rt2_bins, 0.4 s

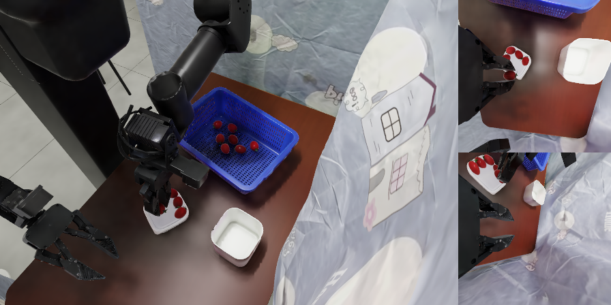R 160 -300 184, 78 0 -63, 10 -99 12, 40. L 144 -122 106, 1 -24 -97, 3 -97 24, 28. Camera 453 -306 803, -27 50 -82, 88 48 0

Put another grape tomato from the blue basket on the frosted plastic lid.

0 128 128 128 128 128 128 157 126 122 108 126 127 123 199
